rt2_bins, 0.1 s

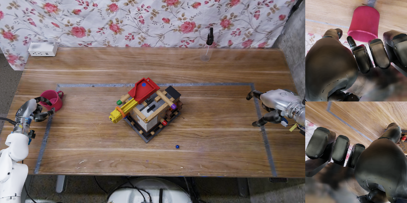R 477 -356 324, 7 27 -96, -100 -3 -8, 82, tips -8 -125 242, -10 -225 241, 9 -150 145, 31 -152 139, 49 -153 126. L 600 459 101, 50 -50 -71, 73 68 3, 15, tips -30 158 223, -30 184 221, -17 159 128, 3 163 122, 21 171 111. Camera 109 -12 1041, 49 1 -87, 2 -100 0

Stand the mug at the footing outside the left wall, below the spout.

0 127 126 122 127 130 131 28 128 128 128 128 128 128 128 128 128 128 128 128 128 128 128 129 129 126 128 129 128 210 128 128 128 128 128 128 128 128 128 128 128 128 128 128 128
